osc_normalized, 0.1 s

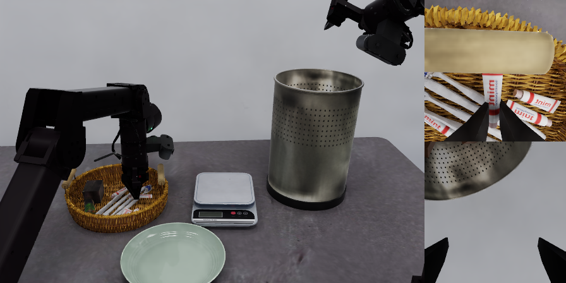R 463 -294 412, 84 27 -47, -5 91 41, 87. L 457 160 44, 0 4 -100, -99 -14 0, 9. Camera -327 3 545, 91 -3 -42, -3 -100 0

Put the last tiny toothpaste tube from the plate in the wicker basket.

[0.000, 0.000, 0.000, 0.000, 0.000, 0.000, -1.00, 0.005, -0.001, -0.012, -0.004, -0.009, 0.003, 1.00]
